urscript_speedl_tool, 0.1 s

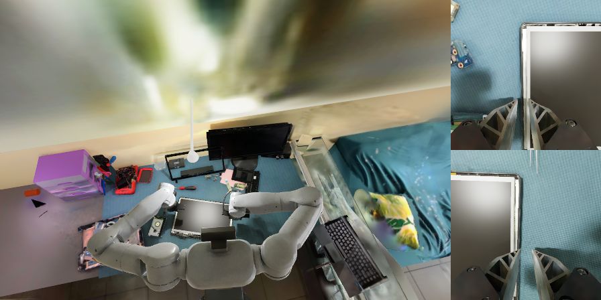R 55 1301 362, 0 100 2, 99 0 -12, 13. L -282 1312 402, 1 100 0, 99 -1 -13, 13. Camera 1352, 0 85 52, 100 0 0

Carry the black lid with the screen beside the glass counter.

speedl(in_tool([-0.002, -0.006, 0.011, -0.03, 0.00, 0.03]), a=5) # right
rq_move(219) # right
speedl(in_tool([-0.003, 0.006, 0.003, 0.00, 0.00, 0.00]), a=5) # left
rq_move(218) # left
